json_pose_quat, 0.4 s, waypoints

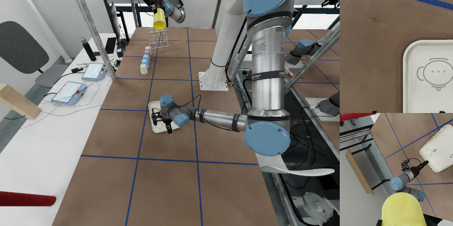R 477 140 606, -11 84 -53, -47 -52 -72, 64. L 416 576 52, 0 -1 -100, 27 -96 1, 87. Camera 377 1052 914, 3 -58 -82, -100 -4 -1
{"right": {"position": [0.477, 0.140, 0.606], "rotation": [0.455, -0.855, 0.186, 0.164], "gripper": 0.064}, "left": {"position": [0.416, 0.576, 0.052], "rotation": [0.003, 0.990, 0.138, 0.001], "gripper": 0.087}}

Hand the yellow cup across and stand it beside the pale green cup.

{"right": {"position": [0.579, 0.153, 0.489], "rotation": [0.373, -0.841, 0.359, 0.157], "gripper": 0.025}, "left": {"position": [0.414, 0.578, 0.051], "rotation": [0.000, 0.991, 0.136, -0.002], "gripper": 0.088}}
